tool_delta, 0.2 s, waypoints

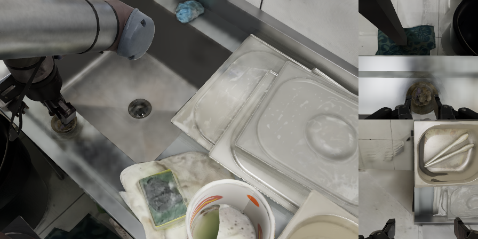R 397 343 -64, 30 89 35, -75 0 66, 88. L -265 706 402, -1 100 0, -75 0 66, 36. Camera 758, 0 88 48, 100 0 0

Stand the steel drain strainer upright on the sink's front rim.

L500500474500500500541
